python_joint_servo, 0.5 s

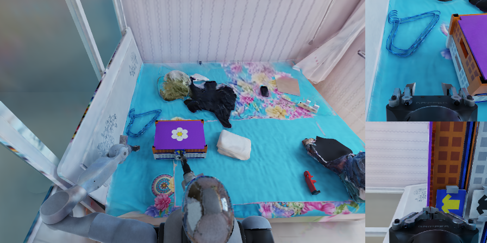R joints -51 80 -17 101 96 32 11, 564 72 174, 96 27 -1, -1 -1 -100, 2. L joints -46 -15 85 -100 -109 35 -23, 598 389 192, 64 -6 -76, -9 -100 0, 53. Camera -120 66 1236, 67 -1 -74, -2 -100 0
right.servo_j([-0.893, 1.401, -0.292, 1.756, 1.682, 0.556, 0.198])
right.gripper.move(0.002)
left.servo_j([-0.810, -0.259, 1.491, -1.747, -1.911, 0.608, -0.405])
left.gripper.move(0.053)

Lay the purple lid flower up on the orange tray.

right.servo_j([-0.850, 1.421, -0.269, 1.697, 1.713, 0.528, 0.181])
left.gripper.move(0.054)
